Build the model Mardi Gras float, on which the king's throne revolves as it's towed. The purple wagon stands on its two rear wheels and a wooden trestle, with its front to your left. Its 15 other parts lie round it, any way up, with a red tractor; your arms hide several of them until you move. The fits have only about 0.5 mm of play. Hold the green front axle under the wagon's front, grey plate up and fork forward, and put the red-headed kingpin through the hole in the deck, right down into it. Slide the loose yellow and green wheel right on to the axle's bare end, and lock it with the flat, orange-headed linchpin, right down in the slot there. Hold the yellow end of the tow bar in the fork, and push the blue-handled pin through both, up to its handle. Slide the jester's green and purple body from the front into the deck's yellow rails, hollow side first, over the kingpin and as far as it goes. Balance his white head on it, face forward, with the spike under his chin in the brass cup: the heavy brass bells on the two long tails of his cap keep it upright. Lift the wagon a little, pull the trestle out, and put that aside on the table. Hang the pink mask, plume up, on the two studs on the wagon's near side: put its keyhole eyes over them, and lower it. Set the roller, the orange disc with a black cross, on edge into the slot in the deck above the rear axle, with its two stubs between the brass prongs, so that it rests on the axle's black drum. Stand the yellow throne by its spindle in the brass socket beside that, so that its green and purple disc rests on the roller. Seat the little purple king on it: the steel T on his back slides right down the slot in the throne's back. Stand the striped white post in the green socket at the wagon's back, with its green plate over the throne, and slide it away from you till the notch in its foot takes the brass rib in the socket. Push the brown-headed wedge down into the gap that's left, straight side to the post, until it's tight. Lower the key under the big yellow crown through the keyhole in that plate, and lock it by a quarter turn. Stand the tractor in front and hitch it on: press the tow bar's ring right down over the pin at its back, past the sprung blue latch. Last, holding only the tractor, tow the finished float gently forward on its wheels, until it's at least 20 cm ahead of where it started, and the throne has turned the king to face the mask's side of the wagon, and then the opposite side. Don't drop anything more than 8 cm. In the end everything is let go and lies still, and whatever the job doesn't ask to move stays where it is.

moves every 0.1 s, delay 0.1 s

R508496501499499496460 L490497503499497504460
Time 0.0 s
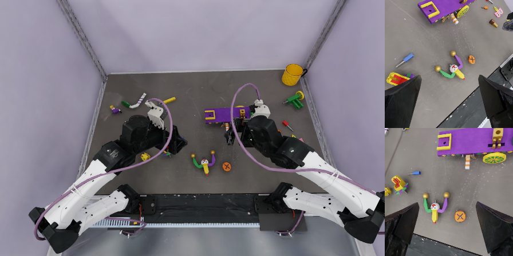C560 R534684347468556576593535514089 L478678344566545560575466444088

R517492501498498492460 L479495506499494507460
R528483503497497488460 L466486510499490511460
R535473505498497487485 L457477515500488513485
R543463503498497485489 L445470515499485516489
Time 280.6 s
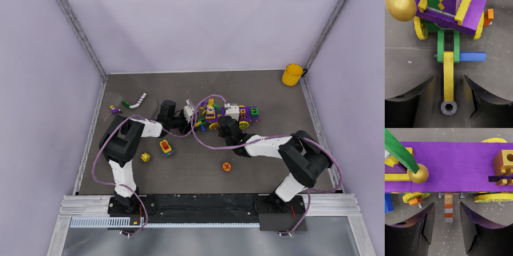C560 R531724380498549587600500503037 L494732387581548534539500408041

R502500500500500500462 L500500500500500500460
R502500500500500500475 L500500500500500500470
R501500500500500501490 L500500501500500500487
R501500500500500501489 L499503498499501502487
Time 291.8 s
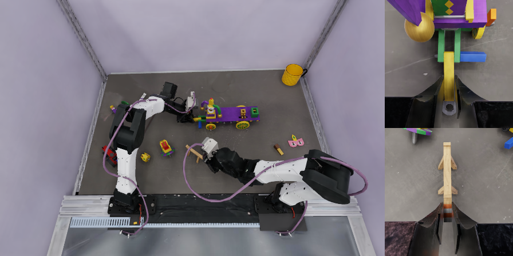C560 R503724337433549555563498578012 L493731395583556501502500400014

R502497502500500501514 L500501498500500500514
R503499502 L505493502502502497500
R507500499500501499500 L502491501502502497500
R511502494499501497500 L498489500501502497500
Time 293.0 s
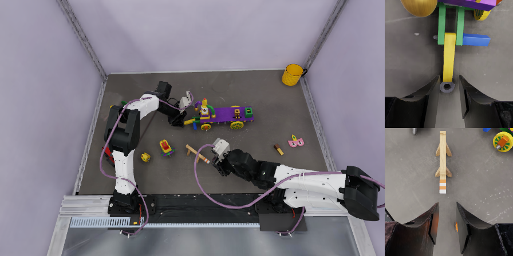C560 R514716332434552555563498577025 L480732391570572503517488402027

R586491517486529484500 L551391521523451501500
R583486516486528487500 L551394521526448491500
R580487514484527489500 L547404517527449481500
R576488512483525492500 L545409513527451473500
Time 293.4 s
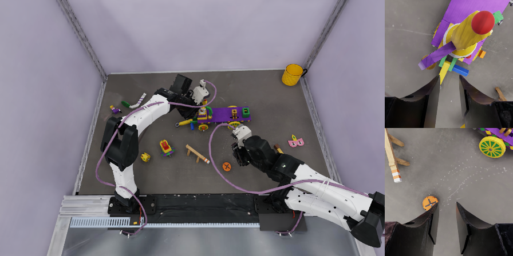C560 R539707340460562567585497553025 L493709391546579539556508418027

R574488512482525495500 L541421506525459469500
R573486513483525497500 L537429500523467468500
R566488513485522498500 L532439500520477470500
R558493513485520499500 L529445500518484473500
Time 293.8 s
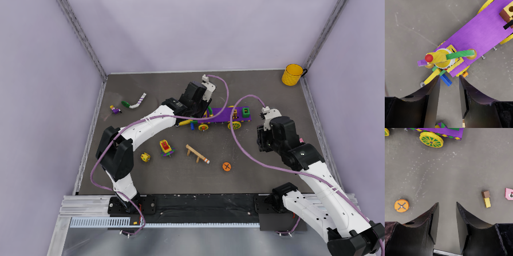C560 R561698347482568571597500524025 L501699388536567564581512442027

R544499509487514500500 L526452508515491478500
R535500506489511501500 L524459513513496482500
R525502504492508501500 L522461513511499485500
R520502502494507500500 L520464511510501487500
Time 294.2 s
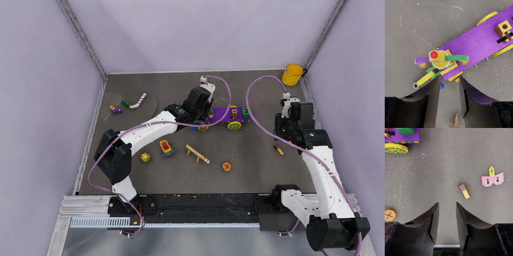C560 R579694354500576565600501500025 L503696387533559573589507454027

R511503501496503500500 L519466509509501487500
R506506499496501500500 L519466509509502488500
R503507498496500500500 L519466509509502488500
R502506497496500500500 L519466509509502488500
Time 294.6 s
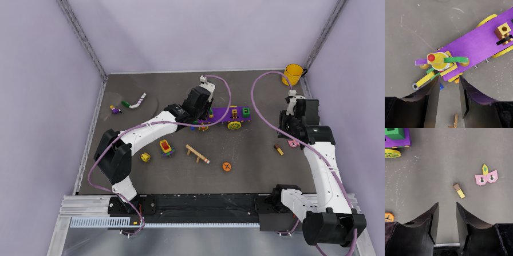C560 R582694355502577564600501495025 L503696387533559574589507455027

R502506497496500500500 L519466509509502488500
R503506498496500500500 L518467508509502488500
R502505498 L517469507508502489500
R502504499 L514473505506502491500
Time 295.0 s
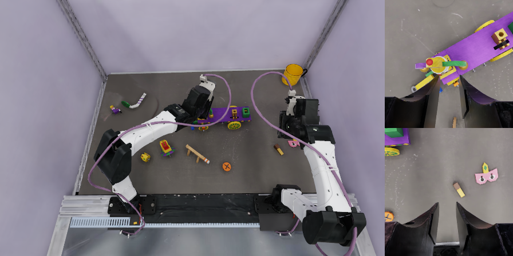C560 R582694354502579562600501495025 L505694388535556576589505455027

L511478503505502493500
L507485500503502496500
L502493498
L500498498
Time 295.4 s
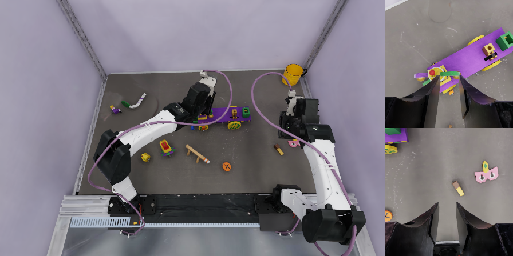C560 R583695354502580561600501495025 L508687390539549578589501454027

L498502499
L498503499
L498503499
L498503499
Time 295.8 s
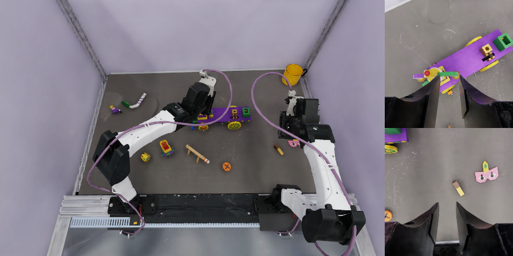C560 R583695354502580561600501495025 L509687390540548578589501454027

L498503499
L498503499
L498503499
L498503499
L498503499
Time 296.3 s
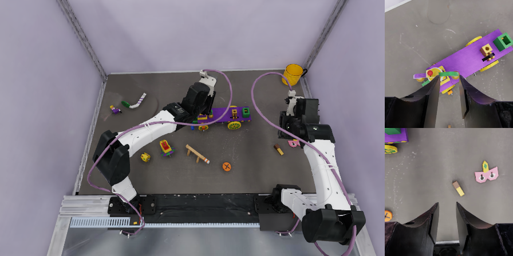C560 R583695354502580561600501495025 L509687389540548578589501454027

L499503499
L499502500
hold
hold
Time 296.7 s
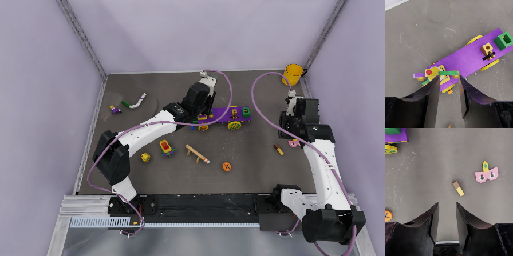C560 R583695354502580561600501495025 L508687389540549578589501454027

hold
hold
L495502501500498500516
L490503501501497500516
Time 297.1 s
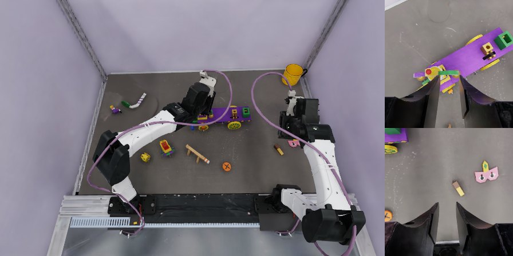C560 R583695354502580561600501495025 L508687389540549577589501454029

L486504501501496501513
L482505501501495501500
L481505503502495501500
L480506504502494501500
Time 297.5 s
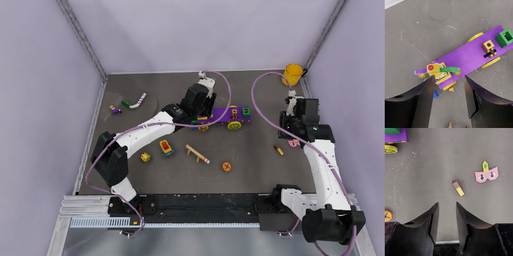C560 R583695354502580561600501495025 L507687388539549578589501454043

L481505506502494501500
L482503507503494500500
L488502509503495500500
L492502511503496499500
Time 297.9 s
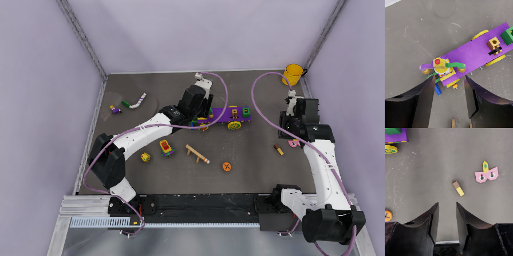C560 R583695354502580561600501495025 L503688387537549579590502456043

L496504515503497499500
L498506518503497499500
L500510521502497500500
L502515522
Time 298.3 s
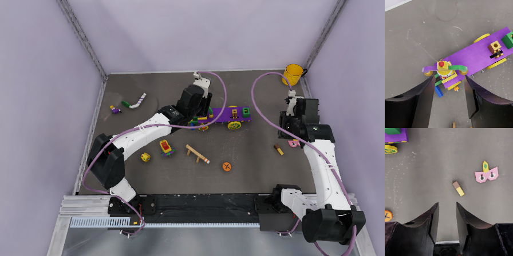C560 R583695354502580561600501495025 L503687389537547580590501457043

L502518521
L502515520500498502500
L501507517
L501502514
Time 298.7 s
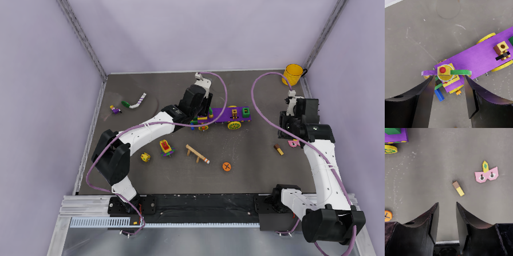C560 R583695354502580561600501495025 L503692392535549580591503458043

L500502511
L499503510
L499504510
L499504510
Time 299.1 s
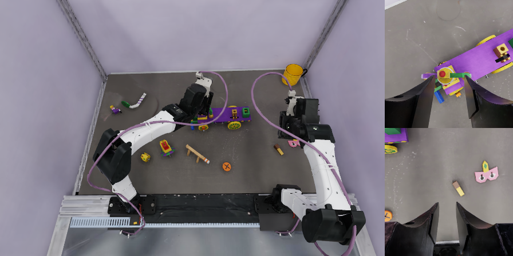C560 R583695354502580561600501495025 L504692393535549580591503458043

L499504509
L500502506
L501499503
L501497501
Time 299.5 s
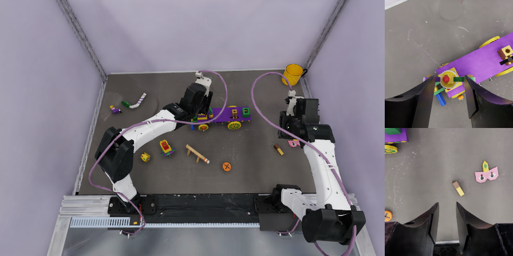C560 R583695354502580561600501495025 L503693395534549580591503459043

L501498500
hold
hold
hold
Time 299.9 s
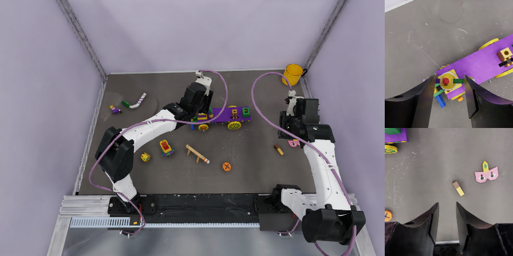C560 R583695354502580561600501495025 L504693396534548581591503459043

hold
L498501500500500500460
L496501500500500500460
L496500500500500500467
L497501500500500500483
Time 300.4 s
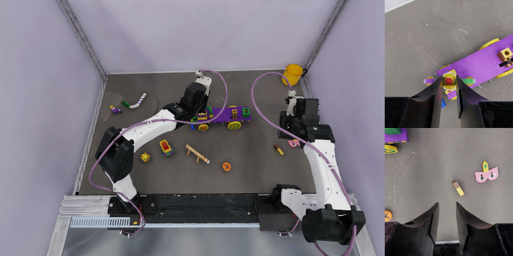C560 R583695354502580561600501495025 L503692396534548581591503459018

L498501499500500500483
L497501499500500500483
L500501498500502500490
L502501497499504499490
L505501496499511499490
L507501495499517498490
L506502494499521498490
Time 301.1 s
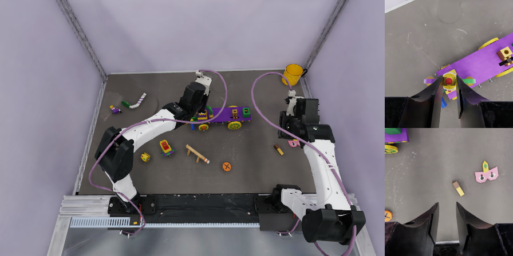C560 R583695354502580561600501495025 L504693396537548579590503456018

L505502493499522498490
L503503491499523499490
L502503491499523500490
L501503490499523501490
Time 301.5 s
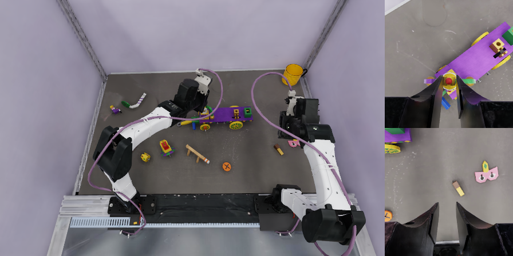C560 R583695354502580561600501495025 L506693396553548570580500440018

L500503490499522501490
L500503489499522502490
L500503489499523502490
L500503489499523502490
